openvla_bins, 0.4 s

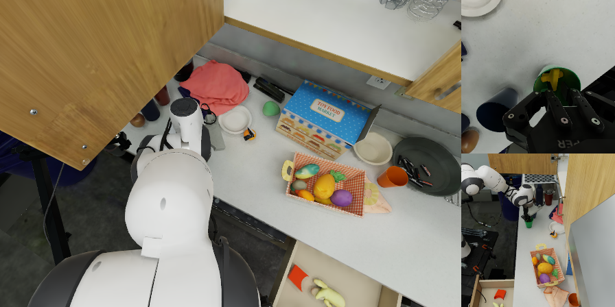R -130 18 861, -2 39 92, 28 89 -37, 25. Camera 1053, 0 -40 -92

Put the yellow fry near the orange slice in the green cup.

128 128 128 129 128 128 71
